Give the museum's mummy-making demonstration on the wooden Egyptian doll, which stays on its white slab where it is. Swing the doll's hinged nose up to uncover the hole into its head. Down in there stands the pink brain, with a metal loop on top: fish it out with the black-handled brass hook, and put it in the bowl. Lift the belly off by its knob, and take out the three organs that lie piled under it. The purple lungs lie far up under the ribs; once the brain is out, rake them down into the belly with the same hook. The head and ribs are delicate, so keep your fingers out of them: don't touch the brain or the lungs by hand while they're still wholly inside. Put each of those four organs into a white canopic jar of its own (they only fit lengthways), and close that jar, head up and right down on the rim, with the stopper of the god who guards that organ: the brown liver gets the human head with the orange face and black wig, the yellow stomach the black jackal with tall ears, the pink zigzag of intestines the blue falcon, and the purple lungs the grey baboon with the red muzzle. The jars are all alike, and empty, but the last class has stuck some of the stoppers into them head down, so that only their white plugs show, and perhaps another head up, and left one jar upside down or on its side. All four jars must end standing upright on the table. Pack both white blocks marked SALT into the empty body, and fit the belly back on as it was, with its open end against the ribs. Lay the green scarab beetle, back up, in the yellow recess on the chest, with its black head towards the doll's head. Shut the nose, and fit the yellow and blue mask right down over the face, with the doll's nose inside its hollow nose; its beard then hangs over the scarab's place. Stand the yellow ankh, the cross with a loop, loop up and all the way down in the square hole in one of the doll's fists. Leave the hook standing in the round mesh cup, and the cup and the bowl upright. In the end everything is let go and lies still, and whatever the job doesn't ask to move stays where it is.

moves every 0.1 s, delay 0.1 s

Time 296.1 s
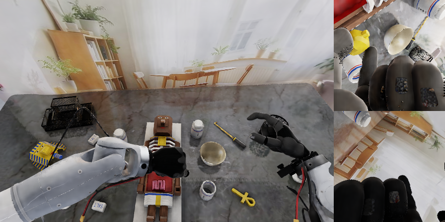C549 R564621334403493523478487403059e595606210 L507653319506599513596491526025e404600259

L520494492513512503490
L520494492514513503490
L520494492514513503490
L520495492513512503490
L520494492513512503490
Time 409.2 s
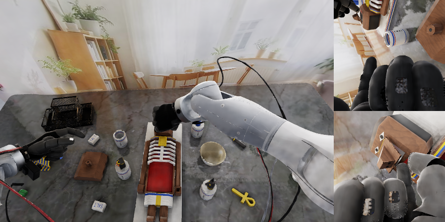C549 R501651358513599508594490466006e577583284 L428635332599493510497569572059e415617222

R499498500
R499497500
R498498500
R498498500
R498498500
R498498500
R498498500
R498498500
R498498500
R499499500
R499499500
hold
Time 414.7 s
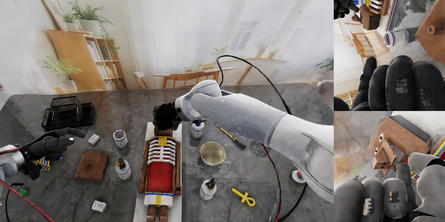C549 R501651358513599507593490466005e577578286 L428635332599493510497569572059e415617222

R499502499
hold
hold
hold
R499500502501499500500
R499501505
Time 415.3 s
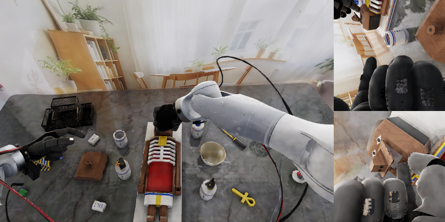C549 R501652358514599507593489466005e577578286 L428635332599493510497569572059e415617222

R500501506
R500500506
R500499507
R500499506
R500497505
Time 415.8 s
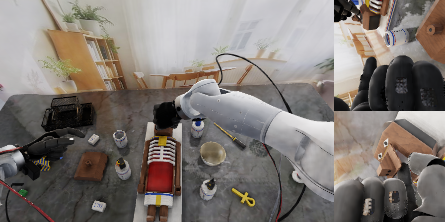C549 R501652361513599508594490466005e575578287 L428635332599493510497569572059e415617222

R501496505
R500495504
R500495504
R500495505
R500495505
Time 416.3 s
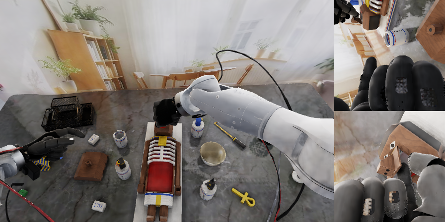C549 R501650364514599508594490466005e573576288 L428635332599493510497569572059e415617222

R500495505
R500496505
R500496505e495492505
R501497506e495491505
R502497508
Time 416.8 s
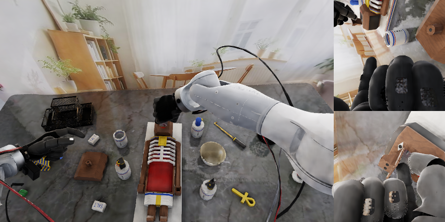C549 R501648366513599508594490466005e571574290 L428635332599493510497569572059e415617222

R501497506
R500498506
R500499506
R501500506
R501500503
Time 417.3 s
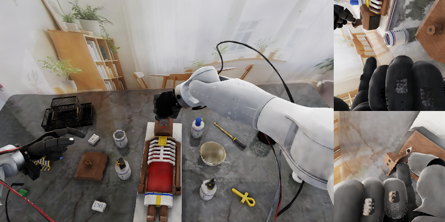C549 R501647369513599508594490467005e569572291 L428635332599493510497569572059e415617222

hold
hold
hold
R498492495
R495483490
R498481491501502501540 L512494505500503503500
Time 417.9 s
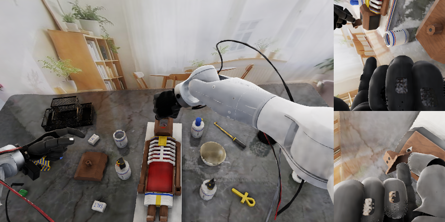C549 R501646368514599508594489466005e569572291 L428635332599493510497569572059e415617223

R503485493501504501540 L525487510500506506500
R505489494500504501537 L531481513500507507500
R509494495500507501523 L533487514500507507500
R515498497500510501511 L535494515501507507500
R518500497501512501500 L537497515501507507500
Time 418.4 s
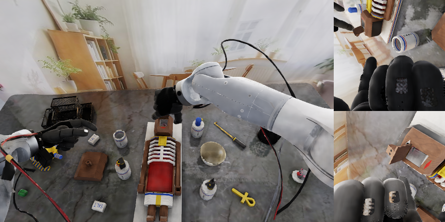C549 R502640366514599508591490460061e577572289 L438631336600502503496570571059e414616228

R511500498500507501500 L524497510500505504500
R511500497500507501500e512500494 L524496510500505504500
R515499498500511501500 L528499512500505506500
R521501498501512500500 L536498514500507507500
R512501498500507500500 L524499510500505504500
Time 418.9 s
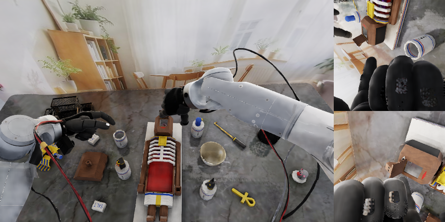C549 R511639365515599506581492442062e585573285 L453630343599514492496569572059e415615238

R512501497500508501500 L524498510500505504500
R515499498501511501500 L529501512499505506500
R519501497500513501500 L537498514500507506500
R512501497500508501500 L525498509500505504500
R512500498500507501500 L524499510500504504500
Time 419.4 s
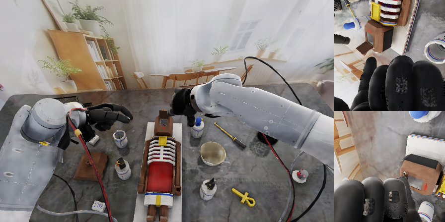C549 R517639365515599505571493430062e590575281 L466630348596523484496569572059e418614247

R516500498500510501500 L529501513499505506500
R519500498501513501500 L537499514499507507500
R512501498500508500500 L524498510500505504500
R511501497500508500500 L524498510500505504500
R516500498500511501500 L528500513499505506500
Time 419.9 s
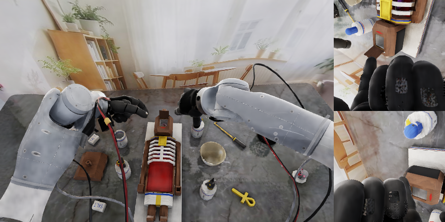C549 R524639364515599503558494418062e594576278 L480630355592532476495569572059e423610259

R519500497500512501500 L537498514500507507500
R513500498500508501500 L524499509500504504500
R511500498500508501500 L524499509500504504500
R516501498501511501500 L528501513499505507500
R519501498501512501500 L537499515500507507500
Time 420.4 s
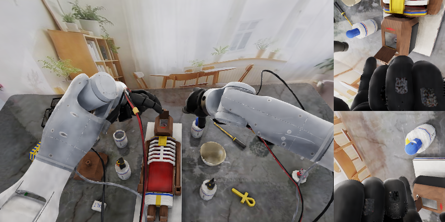C549 R531639364514599502542496410062e597576275 L493630360586540468494569572059e431604269

R512501498500508500500 L523499509500505504500
R512500498500508501500 L521506509499505505500
R516500498500511501500 L525513512499506507500
R520501497500513501500 L531514512500507507500
R522501497500516501500 L517508507500503505500
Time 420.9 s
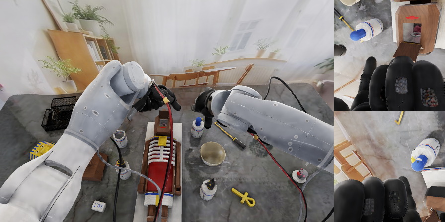C549 R539639364513599500525497403062e599577272 L507633366577549459495569572059e441595279

R526501497501518501500 L505503502
R526504497501519501500e502509492
R526507497500519501500e500511493
R521515497500519502500
R518519498501519502500
